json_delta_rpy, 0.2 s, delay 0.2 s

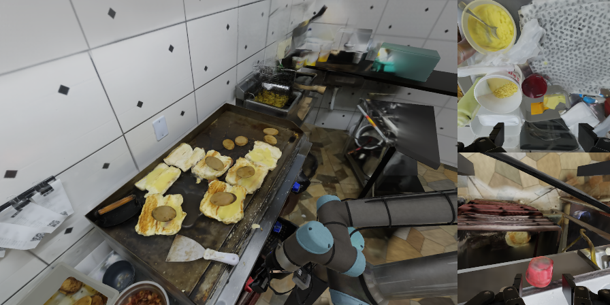R 203 -258 128, 34 24 -91, 0 97 25, 51. L 377 575 431, 51 0 -86, -3 100 -1, 87. Camera 147 8 904, 40 -64 -65, -85 -53 1

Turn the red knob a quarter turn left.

{"right": {"position": {"x": -0.1, "y": 2.7, "z": -11.0}}}
